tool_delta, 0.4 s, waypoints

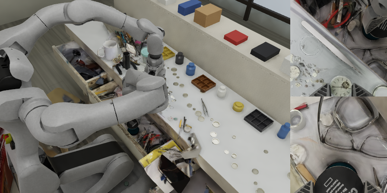R -72 1094 922, -1 98 21, 100 0 5, 62. L 44 955 1002, 0 100 0, -98 0 21, 27. Camera 999, 0 70 72, 100 0 0

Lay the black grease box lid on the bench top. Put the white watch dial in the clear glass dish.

R500502498500500500489 L500499482500500500493
